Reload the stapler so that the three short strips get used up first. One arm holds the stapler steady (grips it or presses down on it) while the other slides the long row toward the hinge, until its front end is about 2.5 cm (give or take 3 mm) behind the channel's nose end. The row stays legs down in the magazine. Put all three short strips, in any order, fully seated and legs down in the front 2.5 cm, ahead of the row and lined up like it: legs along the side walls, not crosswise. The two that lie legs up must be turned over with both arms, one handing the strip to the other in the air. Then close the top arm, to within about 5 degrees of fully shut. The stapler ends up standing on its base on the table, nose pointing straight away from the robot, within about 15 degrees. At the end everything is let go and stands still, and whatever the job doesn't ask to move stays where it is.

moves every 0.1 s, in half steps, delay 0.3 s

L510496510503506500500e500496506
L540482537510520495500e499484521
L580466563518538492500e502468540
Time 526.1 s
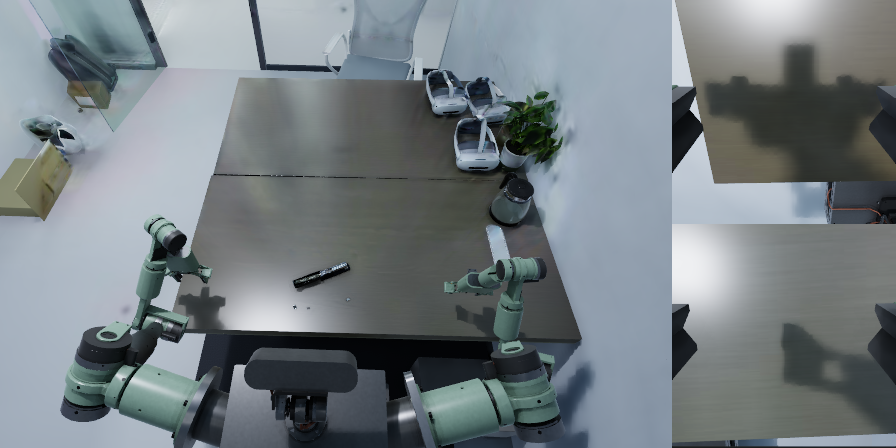C556 R607794377502597525600500493077e621775316 L380793387500600499600500494077e361768344

L619452577524556489500e504454555
L652440575525568488500e504440566
L674434560526576486500e506426573
L684436534525582488500e506416573
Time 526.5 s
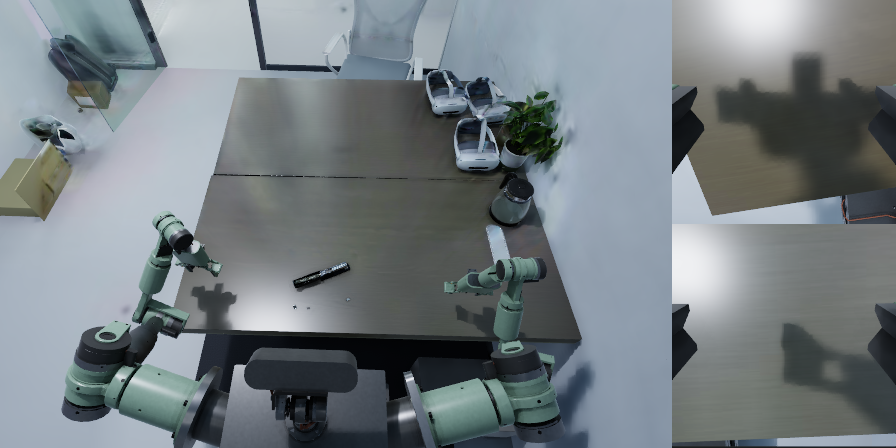C556 R607794377502597525600500493077e621775316 L393789395504600507596498472077e362764350

L684444504521582489500e507406572
L672456476514578491500e508400568
L647470456510570493500e508400559
L620482447504562493500e506402549
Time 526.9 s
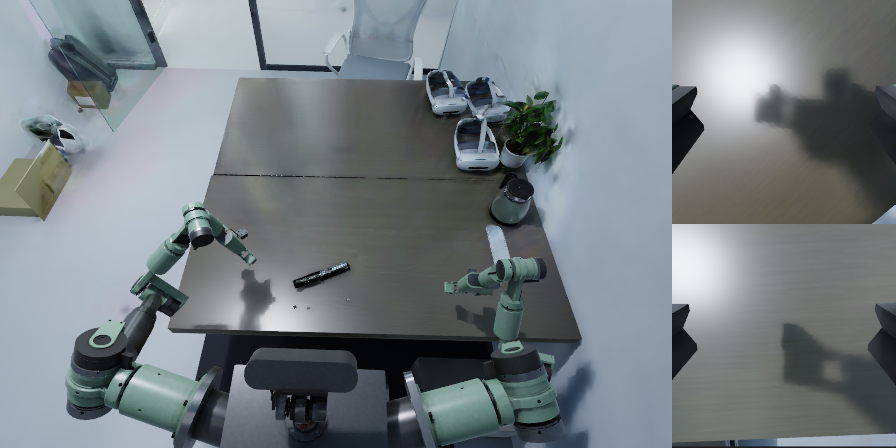C556 R607794377502597525600500493077e621775316 L435776404524596517557501418077e363746366

L593490444500550494500e506408541
L572496449498540496500e505416532
L548500463497530497500e504432523
L532498475497518497500e501450514
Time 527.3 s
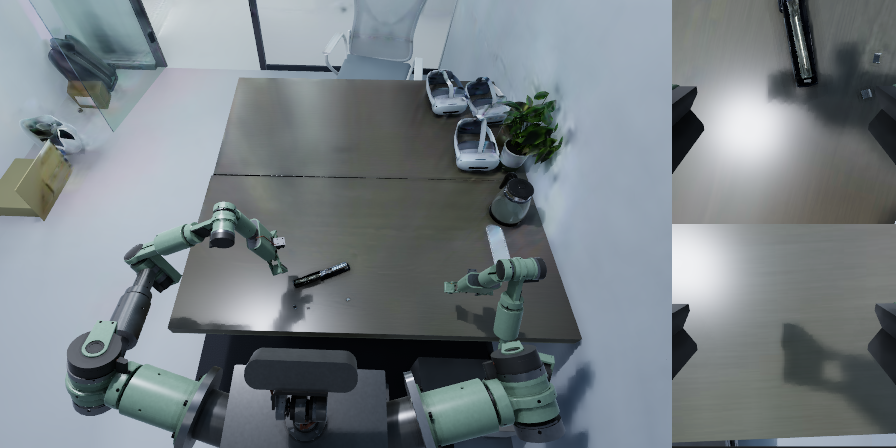C556 R607794377502597525600500493077e621775316 L460773394534594507516502401077e364729376

L518498487498510496500e499470507
L506496497e496488502
L501496501
L501496501
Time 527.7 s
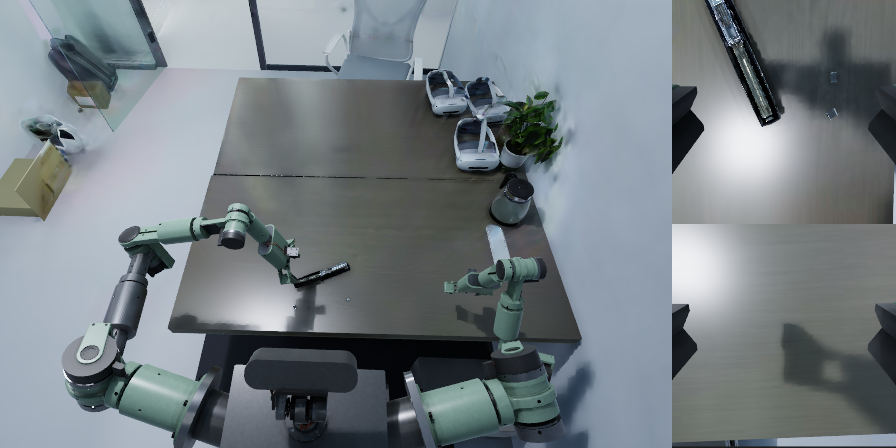C556 R607794377502597525600500493077e621775316 L469774386537593498496500400077e365716381

L500496503
L500496503
L501496501
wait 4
R485502505e492500506
R444504516499500504500e467502524
R392502528498500509500e434502545
R344496539498500511500e405498562
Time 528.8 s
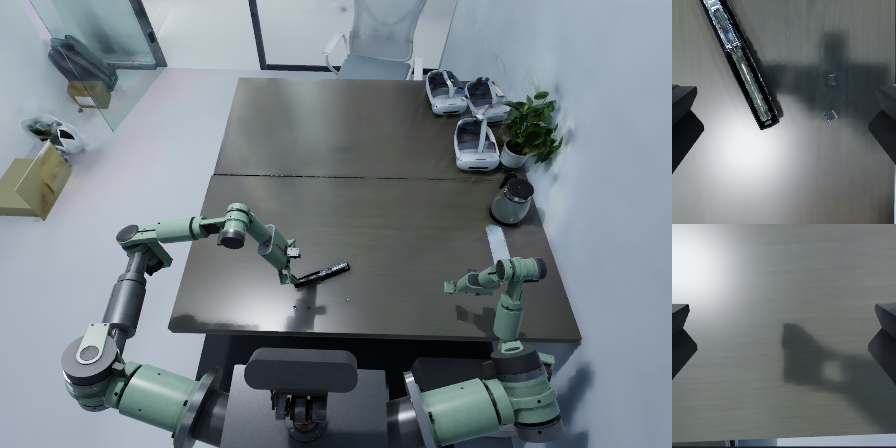C556 R606794377502597525600500493077e620775317 L470773386537593498495500400077e365715381

R310486540500498508500e382488571
R286470534502494504500e367476576
R283454525506494500500e360460575
R290440518514494494500e360448566
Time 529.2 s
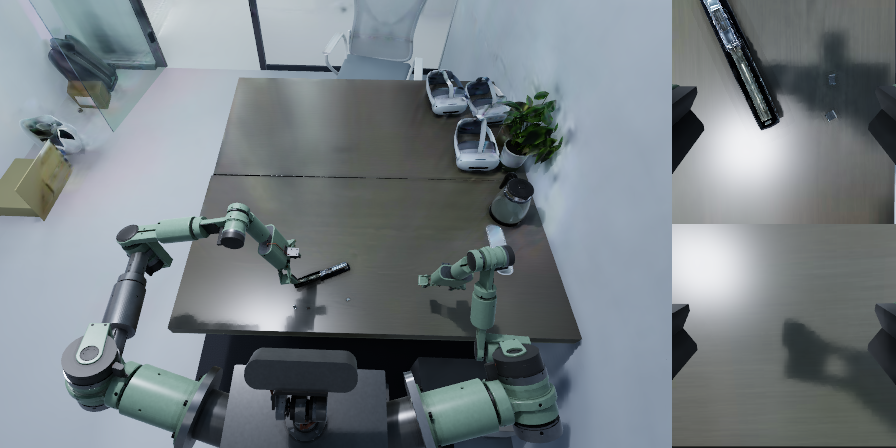C556 R581794383496597524599506492077e605775326 L470773386537593498495500400077e365715381

R306432503519494491500e366442553
R337432496522496491500e384440540
R368438492522496493500e403446528
R405452491520496494500e428458516
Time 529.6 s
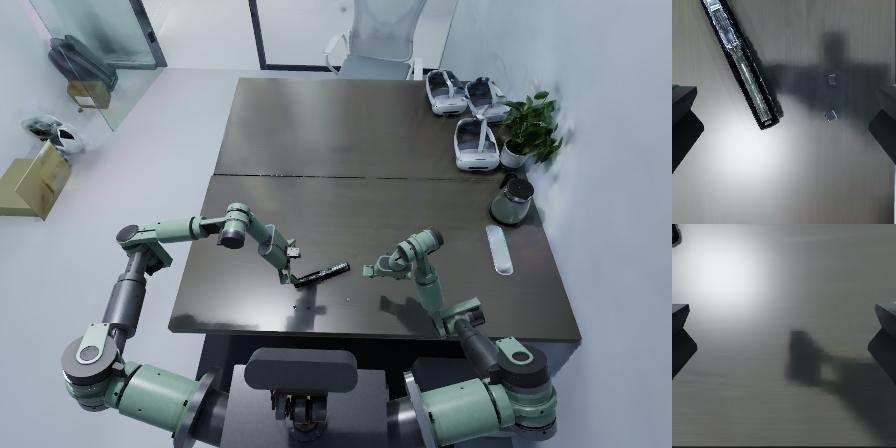C556 R536785388497595530600505494077e577767341 L470773386537593498495500400077e365715381

R446470494513498495500e456474509
R479488497e483488503
R496498499
hold
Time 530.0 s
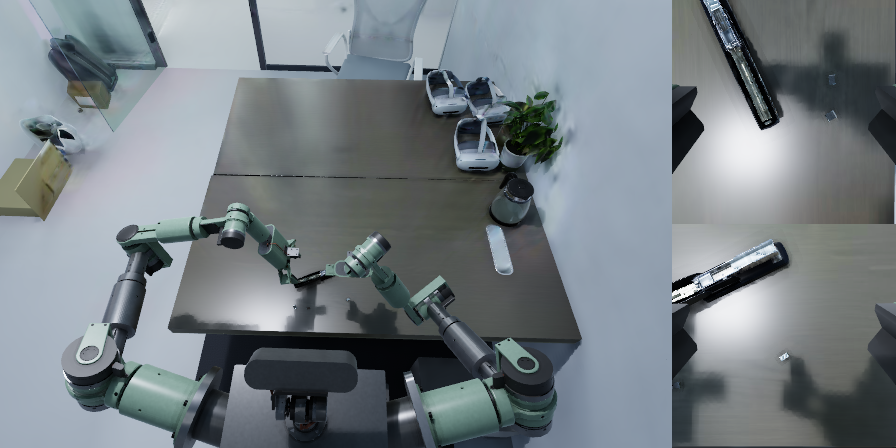C556 R511774386501590543600500497077e558757346 L470773386537593498495500400077e365715381

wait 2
L496516510500494503500e499492501
L487546526500482506500e490482502
L483550528499480504500e486482501
L489524515500492503500e493492499
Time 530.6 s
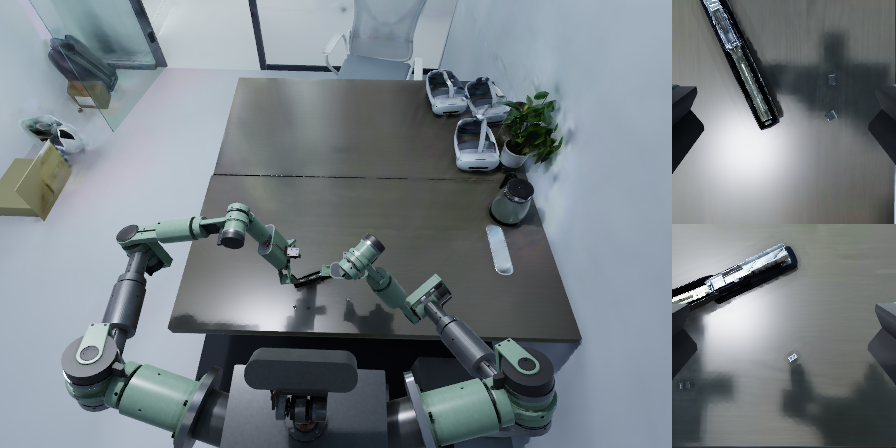C556 R509773386502590544600500497077e556756347 L470774386537593498495500400077e364714381

L497504503
hold
hold
hold
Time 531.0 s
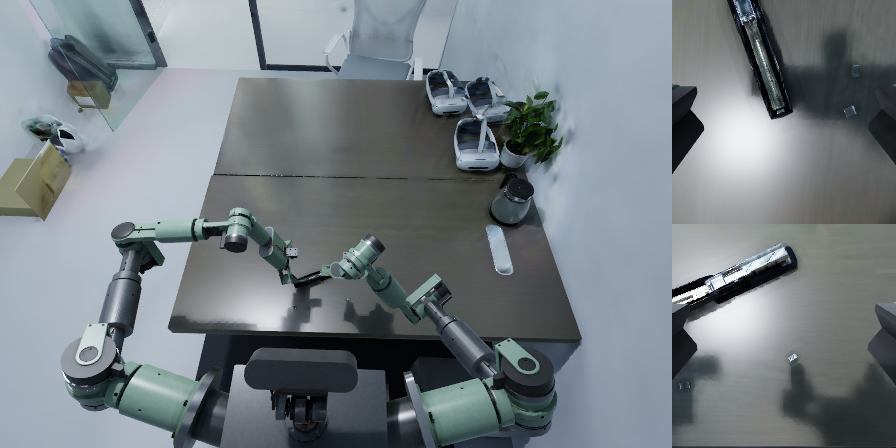C556 R509773386502590544600500497077e556756347 L467781390535594501505500400077e363712381

L511512502497496500500e513498504
L544542508493486505500e551490512
L576574515492476509500e597478519
L590590529495470512500e622468518
L584586545500468511500e629466511
L566566550506474508500e608470501
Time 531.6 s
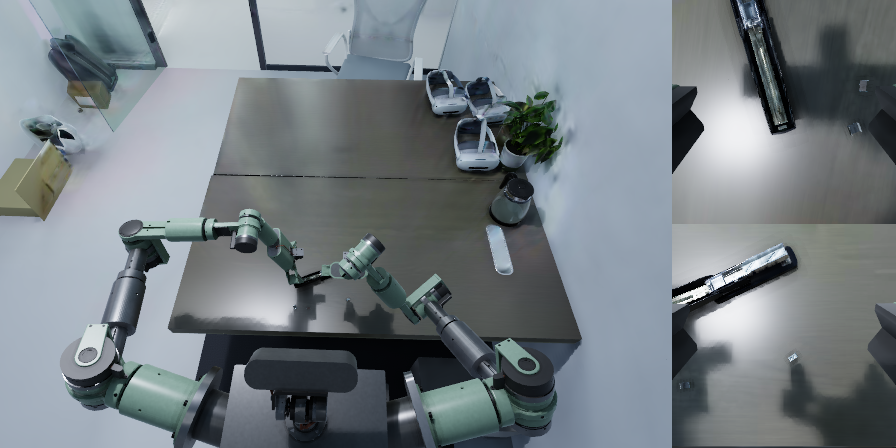C556 R509773386502590544600500497077e556756347 L476790393531595501516496401077e373709383

L540538537507484504500e571480497
L516512512504494501500e528490499
L506500500
hold
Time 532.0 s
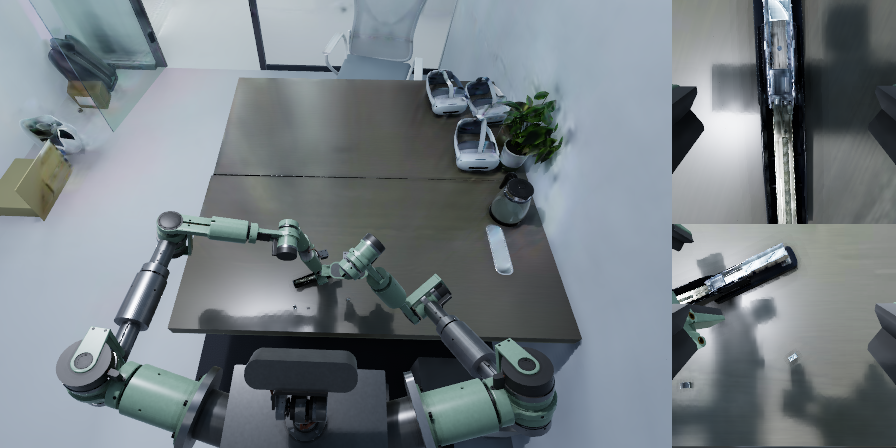C556 R509773386502590544600500497077e556756347 L489804401524597508534499406077e393704384

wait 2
L500514500e504508498
L500544503500498500500e507526495
L500550503e508530494
L499526499e506516497
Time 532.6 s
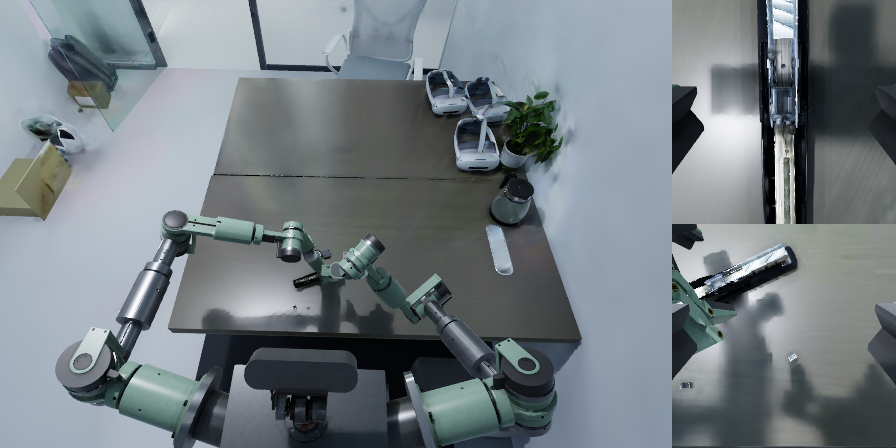C556 R509773386502590544600500497077e556756347 L490805402524597509536500407077e396704384

L499506499
hold
hold
hold
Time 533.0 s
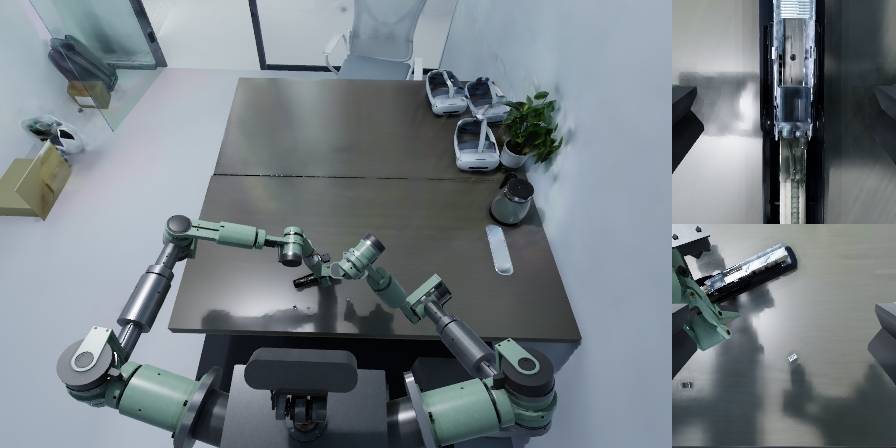C556 R509773386502590544600500497077e557756347 L489812402524597509537500407077e397707383

R503506508501498501500e510506498
R513518531504490504500e534522493
R526532554510482504500e566542485
R541542568516476504500e591554475
R557544571520474502500e608558463
R568540565523476499500e610556455
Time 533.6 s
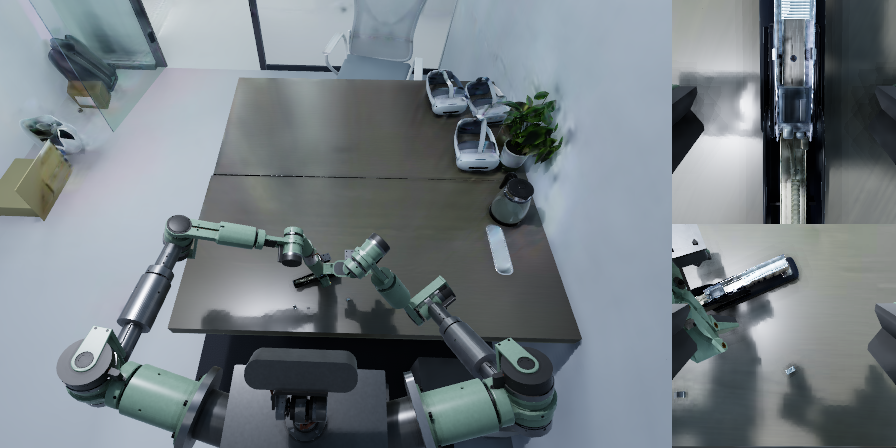C556 R511775391498588547600501503077e562759345 L490812402524597509537500407077e397707383

R567530554523478496500e601546452
R560522539518482495500e583532457
R536510520511490497500e550518473
R516504506e521506489
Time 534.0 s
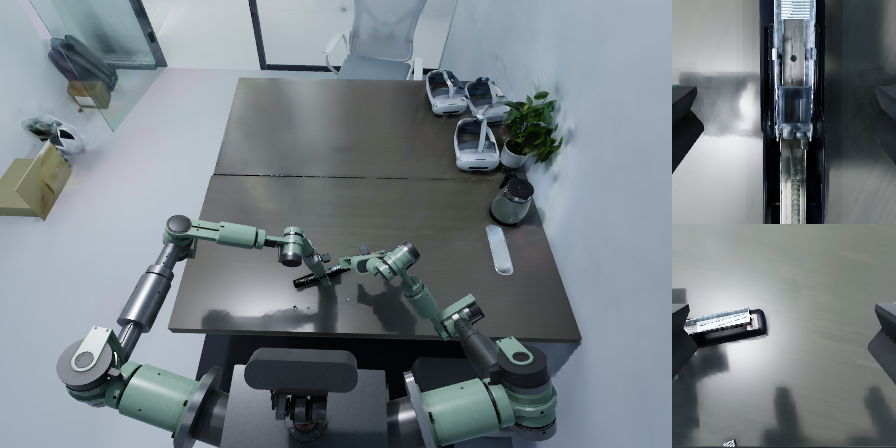C556 R524783407486578560597498525077e584770338 L490812402524597509537500407077e397707383

hold
hold
hold
hold
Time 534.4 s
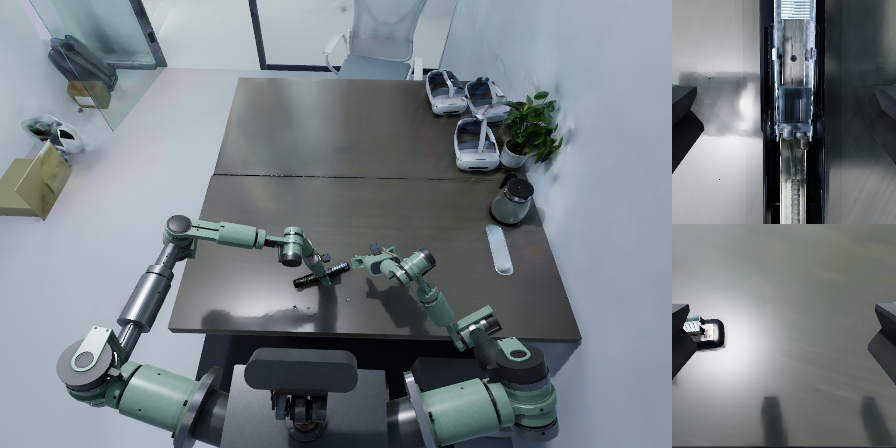C556 R529785409485576563596495528077e593774333 L490812402524597509537500407077e397707383

R493506505500498500500e501502496
R477526516503494500500e499510486
R460548528507492501500e498518473
R450564533508490500500e497522465
R450568530508488500500e494520465
R460558520508490500500e497518468
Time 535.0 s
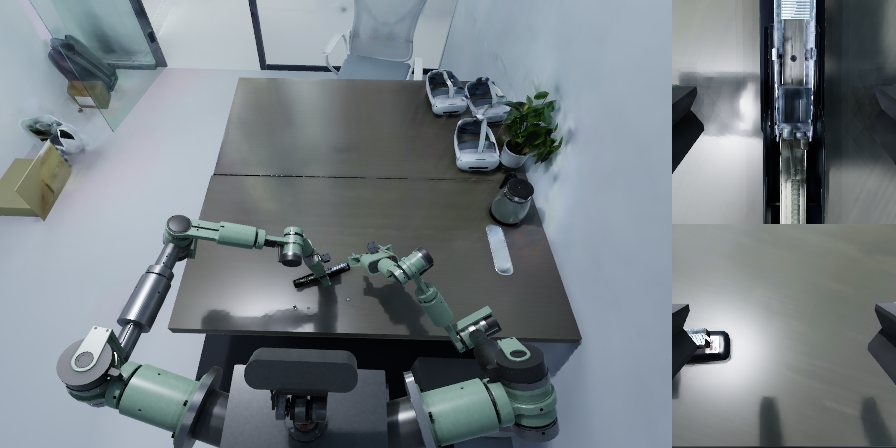C556 R526788413482574565595495531077e592775331 L490812402524597509537500407077e397707383

R476540511506494500500e498510479
R489516503e498504493
hold
hold
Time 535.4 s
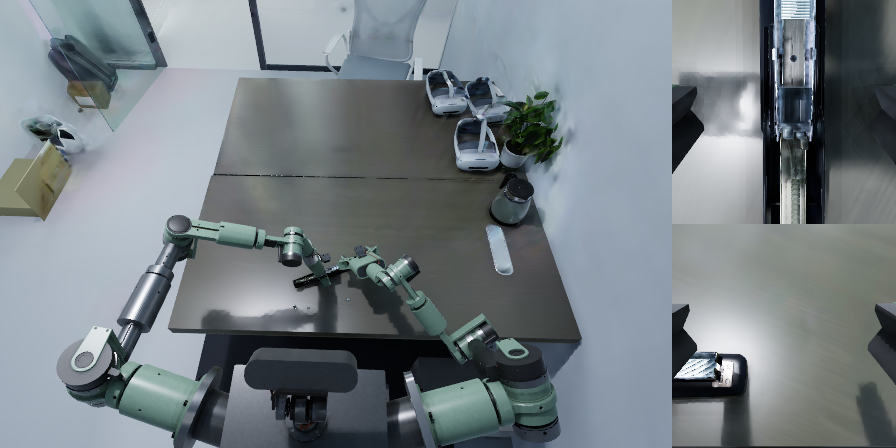C556 R517801418478570568592493538077e592778325 L490812402524597509537500407077e397707383

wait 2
R501502499 L500500500500498500494
R500504497 L500500500500498500494
R499504499 L500500500500500500488
R500504497 L500500500500500500488
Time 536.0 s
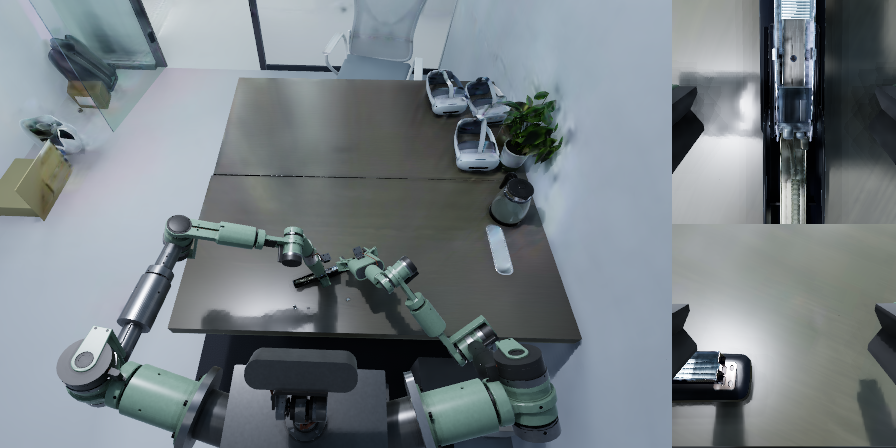C556 R516802418477570568592493538077e592779324 L490812402524597510538500407076e397707383

R500504497 L500500500500500500488
R500506497 L500500500500500500488
L500500500500500500488
R500502497 L500500500500500500488
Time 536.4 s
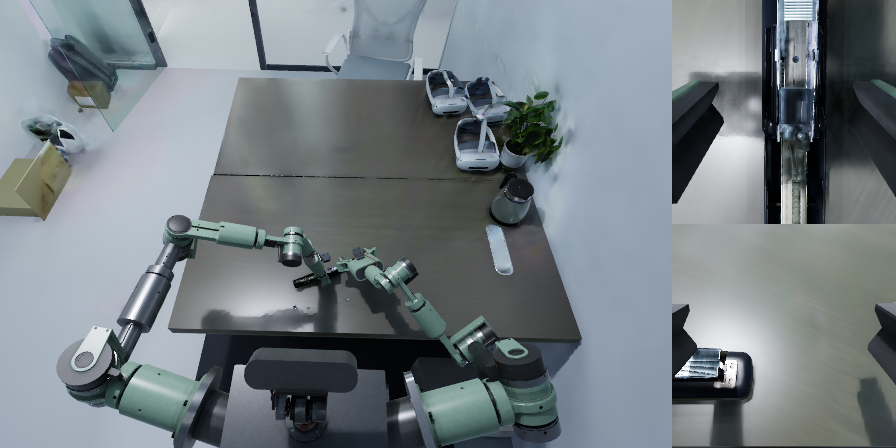C556 R516803418477570568592492539077e592779323 L490812402524597510538500407060e397707383

R500504497 L500500500500500500488
R500506497 L500500500500500500488
R500504497 L500500500500500500488
R500504497 L500500500500500500488
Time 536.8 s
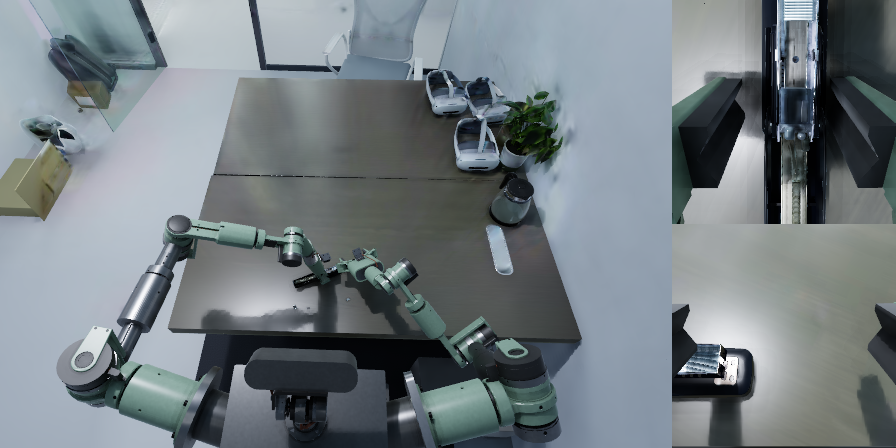C556 R516803418477570568592492539077e592779323 L490812402524597510538500407041e397707383

R499504499 L500500500500500500494
R499504499 L500500500500500500494
L500500500500500500494
L500500500500500500504
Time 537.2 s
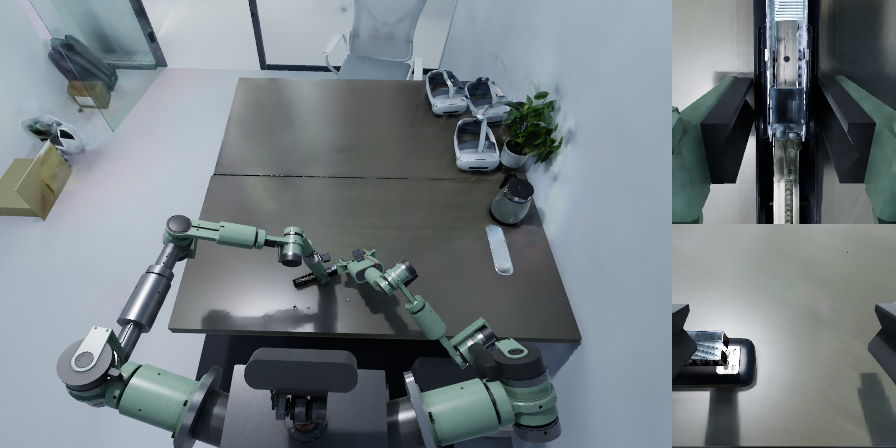C556 R516804417477570568592492539077e592780322 L490812402524597510538500407032e397707383

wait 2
R501506501
R502512504
R503512506
R502506504
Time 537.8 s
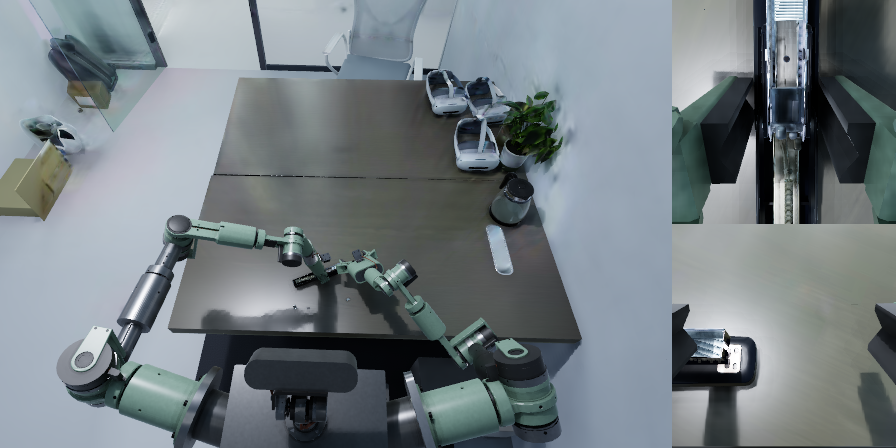C556 R515805417477570568592492539077e592780322 L490812402524597510538500407032e397707383

R496504502
R493506499
R493506499
R493504499
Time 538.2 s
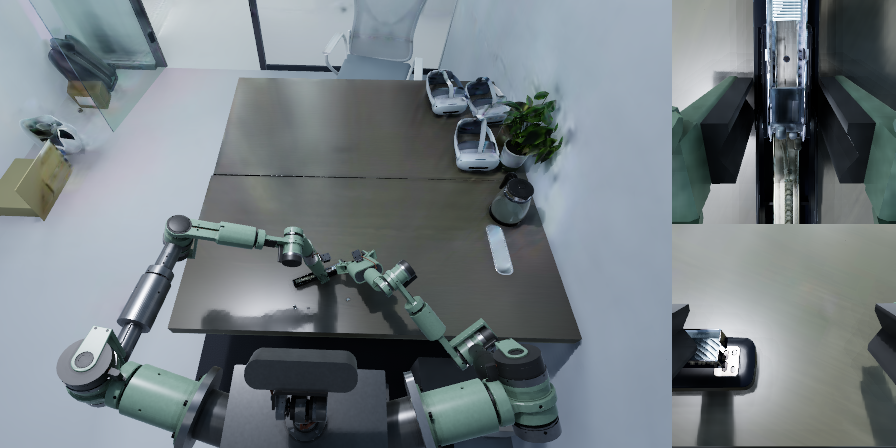C556 R515806418477569568592493538077e592780321 L490812403524597510538500408032e397707383

R493502496
R493500496
R494500497
R494500497
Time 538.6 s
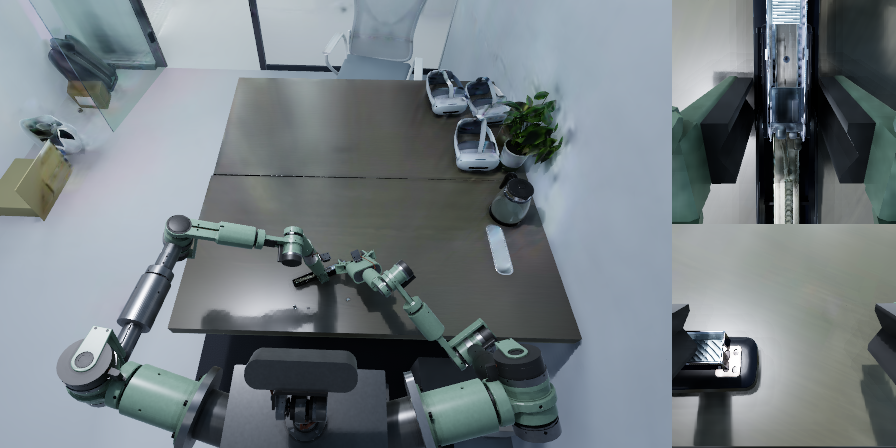C556 R514807418477569569592493538077e591780321 L489812403524597510539500408032e397707383

R494502497
R497502497
R497500497
R497502497
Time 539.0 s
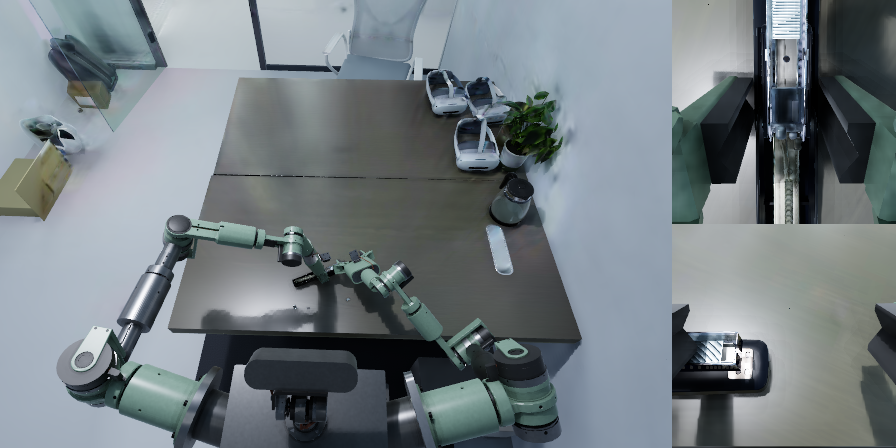C556 R513807418477569569592493538077e591780321 L489812403524597510538500408032e397707383

R494502497
R496500499
R497500497
R496502496
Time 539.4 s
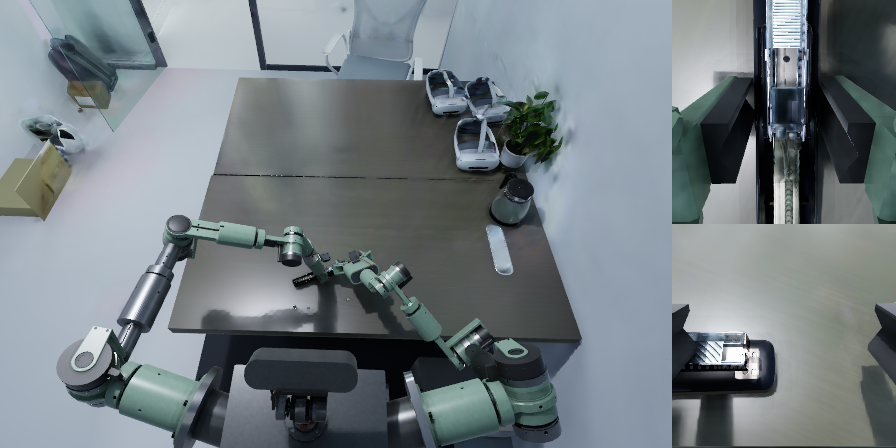C556 R512807417477569569592493538077e590780321 L489812403524597510538500408032e397707383

R494502497
R496500499
R497500497
hold
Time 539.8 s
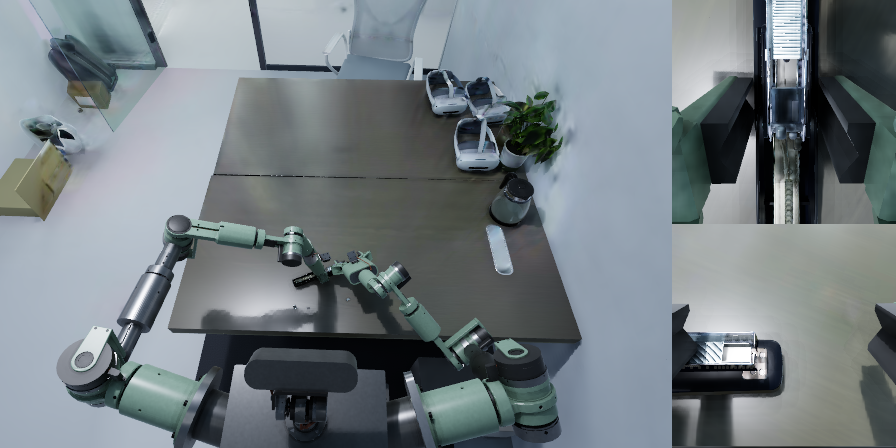C556 R511807417477569569592493538077e589780321 L489812403524597510538500408032e397707383

hold
hold
hold
hold
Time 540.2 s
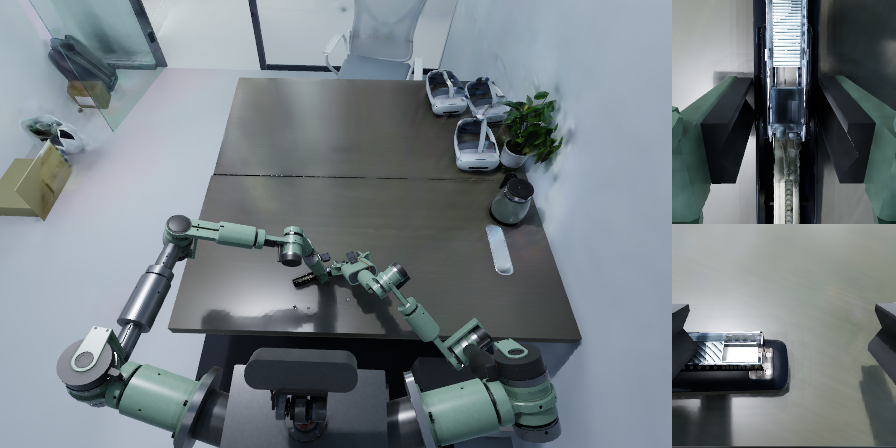C556 R510807417477569569592493538077e588780321 L489812403524597510538500408032e397707383

R499500499
R496500499
R494500497
R496500499
R496500499
R496500499
R496500499
R496500499
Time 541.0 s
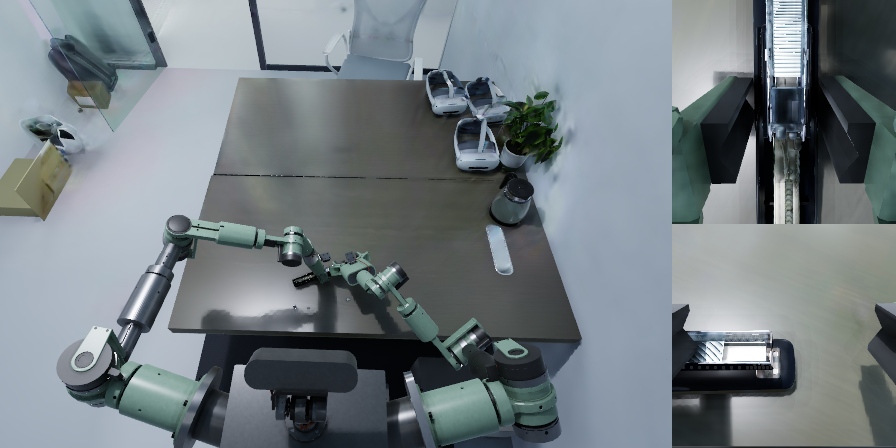C556 R509807416477569568592493538077e588780321 L489812403524597510538500408032e397707383

R496500499
hold
hold
hold
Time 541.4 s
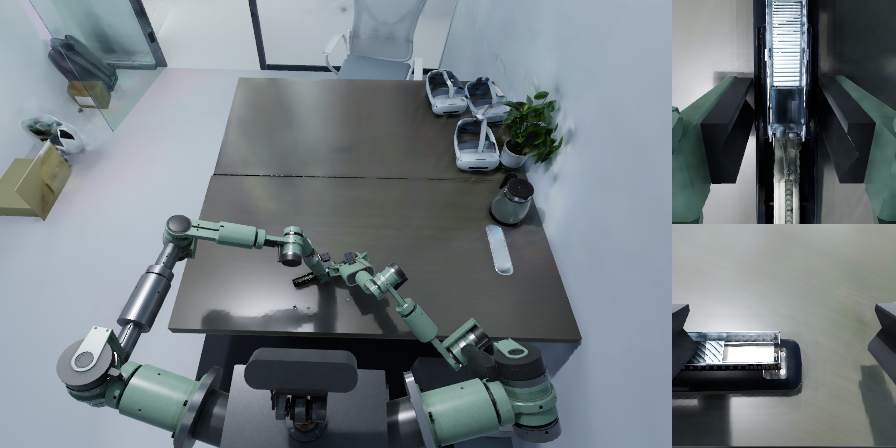C556 R508807416477569568592493538077e587780321 L489812403524597510538500408032e397707383

hold
R499490499
R499482499
R499488501
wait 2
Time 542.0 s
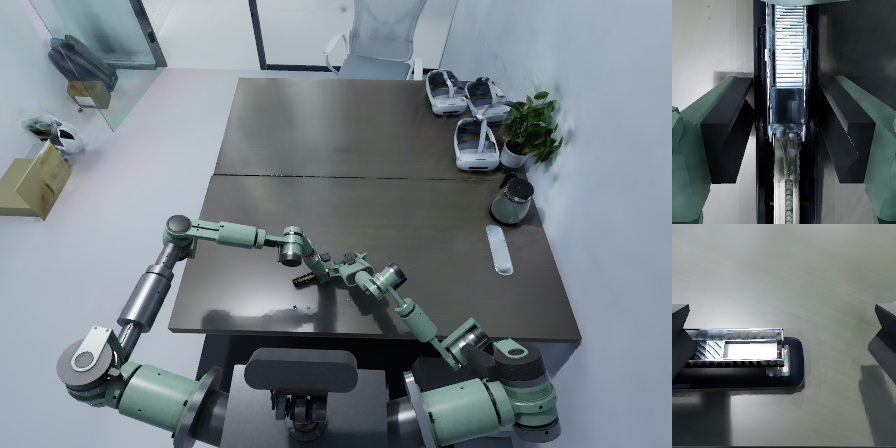C556 R508807415478570568592492538077e587780321 L489812403524597510538500408032e397707383

hold
R500490500 L500498500500500500516
R500484500 L500498500500500500516
R500480500 L500496500500500500513
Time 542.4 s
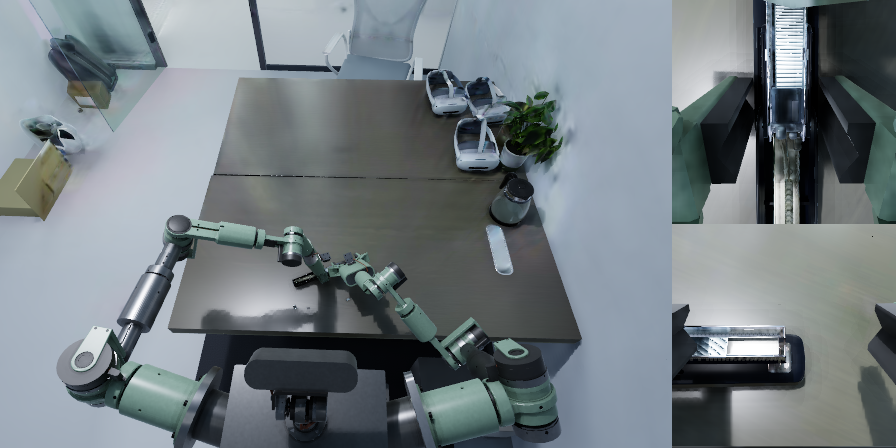C556 R508806415478570568592492538077e586780322 L489812403524597510538500408032e397707383

R500480500 L500494500
R499484501 L500486500
R499490501 L500480500
R500492500 L501480501
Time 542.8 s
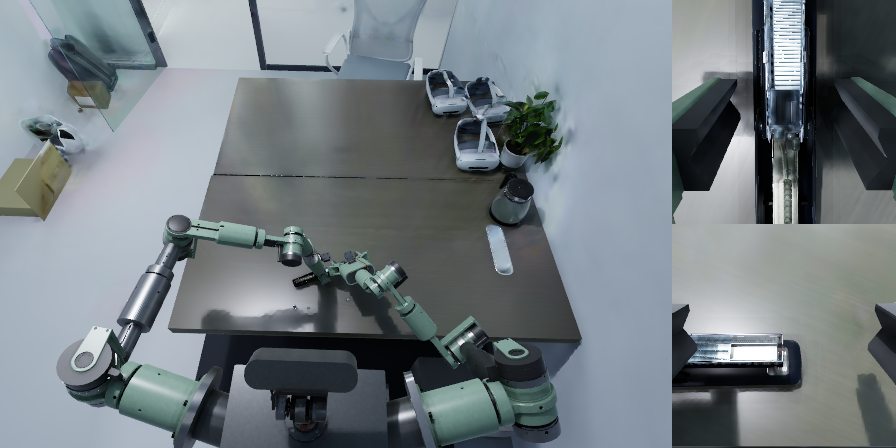C556 R508803415478570568592492538077e586780323 L490812403524597510538500408047e397707384

R500492500 L500482500
R500494500 L499484501
R500494500 L499486501
L500492500
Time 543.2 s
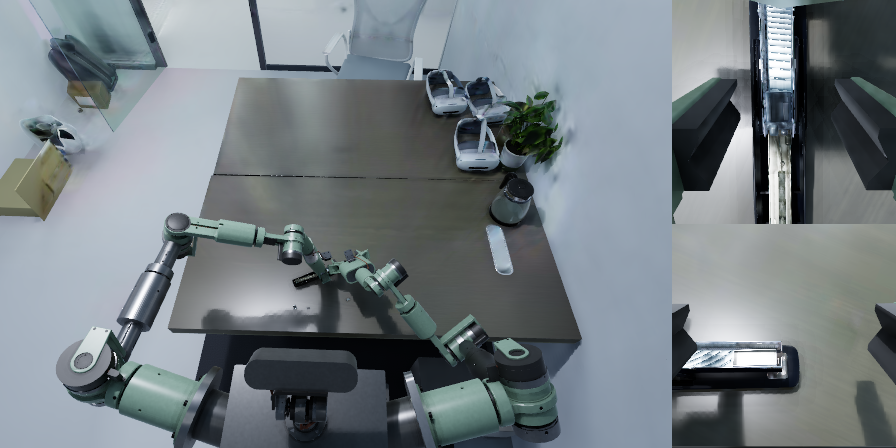C556 R508801415478570568592492538077e585779324 L490808402524597510537500407047e397705384

R500496500 L500492500
L500490500
R499496501 L500488500
L499490501
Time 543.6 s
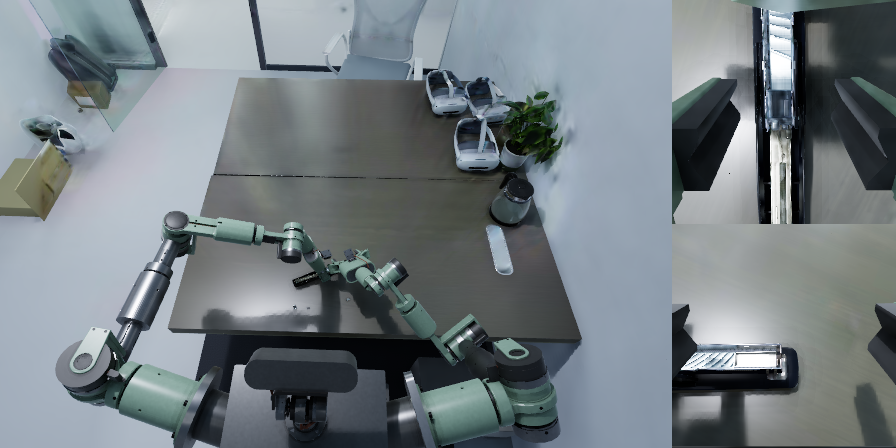C556 R508800415478570568592492538077e585779324 L490806402524597510537500407047e396703384

R500496500 L499492501
L500492500
L500492500
R500498500 L500494500
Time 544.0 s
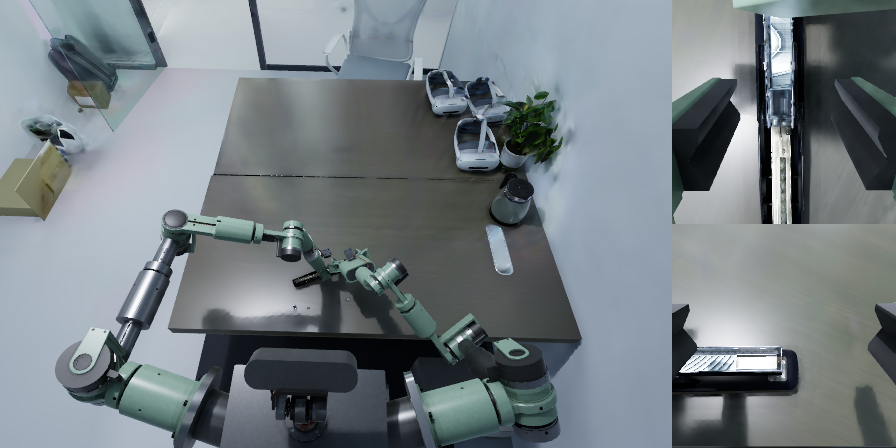C556 R508799415478570568592492538077e585779325 L490804402524597510537500407047e396702384

L500494500
R500496500 L500494500
L499494501
L500494500
